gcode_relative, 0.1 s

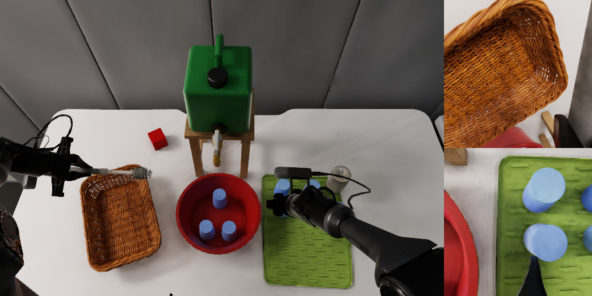R 327 -173 105, 40 -2 -91, -2 -100 1, 55. L 373 366 170, 30 -40 -86, 94 -3 34, 14. Camera -6 -23 896, 54 4 -84, 5 -100 -2

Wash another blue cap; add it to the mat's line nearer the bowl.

T1 G91 G1 X-3.7 Y13.7 Z0.2 A-0.2 B0.3 C1.9 S56.1
T2 G91 G1 X0.0 Y0.0 Z0.0 A0.0 B0.0 C0.0 S0.0
